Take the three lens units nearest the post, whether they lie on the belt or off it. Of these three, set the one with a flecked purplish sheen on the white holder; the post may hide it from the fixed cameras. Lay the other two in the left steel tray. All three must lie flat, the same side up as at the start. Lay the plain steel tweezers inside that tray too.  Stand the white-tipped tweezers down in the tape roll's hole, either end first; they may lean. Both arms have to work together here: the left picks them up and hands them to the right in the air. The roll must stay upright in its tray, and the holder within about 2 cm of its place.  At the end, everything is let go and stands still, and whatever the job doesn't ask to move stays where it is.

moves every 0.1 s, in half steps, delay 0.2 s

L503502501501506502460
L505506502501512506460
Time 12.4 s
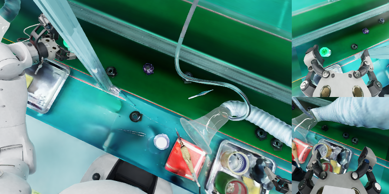C577 R616685231500561580600502499121e556665135 L428676344558559556570500428121e395664235

L523522512502520510469e463474525
L539534518503528512489e462468537
L553558520503534516500
L563564524505534515500
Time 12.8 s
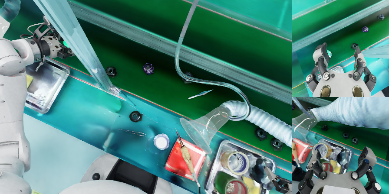C577 R616685231500561580600502499121e556665135 L432678345561560551562504421080e392661238

L567562522507532510500e479460556
L560562517508530512500e470450555
L550566508507530515500
L553564500506530513500
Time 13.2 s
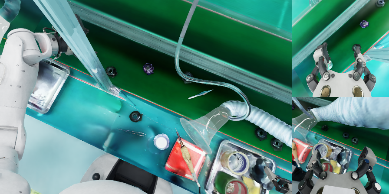C577 R616685231500561580600502499121e556665135 L444690350567563540541513410079e389655248

L546558486505532511500
L540556473502534510500e497460547
L526554455498536510500e490450546
L516550442493538510500
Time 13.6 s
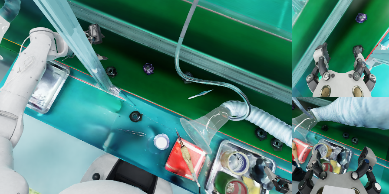C577 R616685231500561580600502499121e556665135 L455702349570566528520520404079e388648258

L506546445492534510500
L502540451491528509500
L498532466493520508500
L495530478494514507500
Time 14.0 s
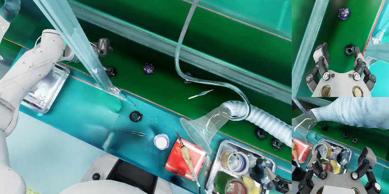C577 R616685231500561580600502499121e556665135 L459711338571570508495516401079e388640266

L496522491497510503500
L498518496496506502500
L500508500e508488514
Le501488508
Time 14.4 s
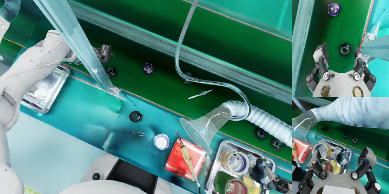C577 R616685231500561580600502499121e556665135 L458716334569572499485513402079e390637270

hold
hold
hold
hold
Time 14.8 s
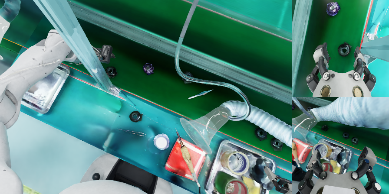C577 R616685231500561580600502499121e556665135 L459717334569572497484511402079e391636271

L500506500
L499512498
L500514496
L502514495
L501516493e504490509
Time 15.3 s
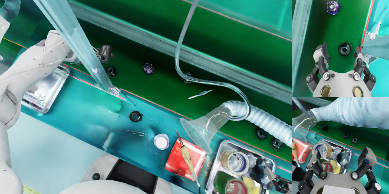C577 R616685231500561580600502499121e556665135 L458718334569572498485512402079e392636271

L499516494e502486510
L496516495
L496514502
L502512499
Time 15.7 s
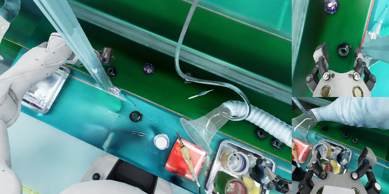C577 R616685231500561580600502499121e556665135 L458720333569572498484512402079e393635273

L504512498
L502514499
L501514497e509492509
L502510499e505488511
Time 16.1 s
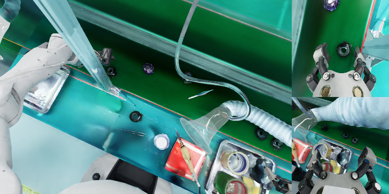C577 R616685231500561580600502499121e556665135 L458723333569572498485512402079e394635273

L499508498
L498506501
L504506498
L502506499
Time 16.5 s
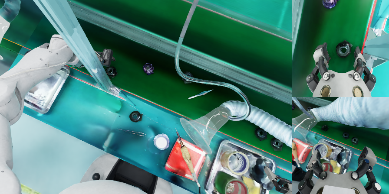C577 R616685231500561580600502499121e556665135 L458724333569572498485511402079e396635275

L502508499
L501508497
L503508497e506492508
L501508497e506490508
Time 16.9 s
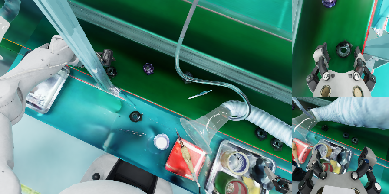C577 R616685231500561580600502499121e556665135 L458725334569572498485512402079e397635275

L497512497
L497512497
L500500500500500500500
L500500500
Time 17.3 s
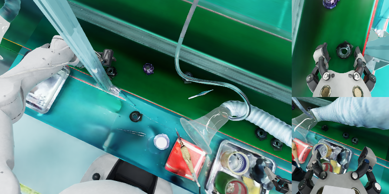C577 R616685231500561580600502499121e556665135 L459725334570571498485512402079e398634276

hold
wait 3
L501502497500500500460
L501502497500500500460
L498502496498500501460
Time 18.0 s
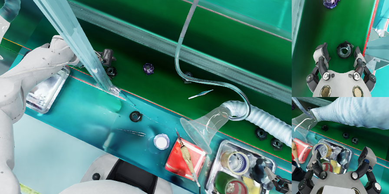C577 R616685231500561580600502499121e556665135 L459725334570571498485512402074e398634276

L498506495498502501460
L498506495498502501460
L498506495499500503460
L499506494
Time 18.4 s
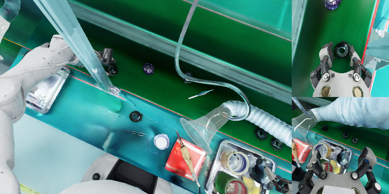C577 R616685231500561580600502499121e556665135 L459725335571571498485513402049e398634276

L498506495
L498506495
L498506495
L498506495
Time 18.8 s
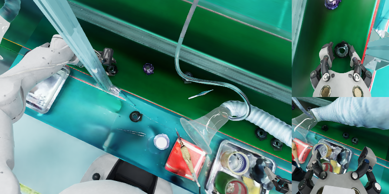C577 R616685231500561580600502499121e556665135 L459725335570571499485512402049e397633276

L498506495
L498490495497498499490
L496476495496496500490
L487454501493488499490
L483436512490484498490
L457436517487478495490
L437440522489472494490
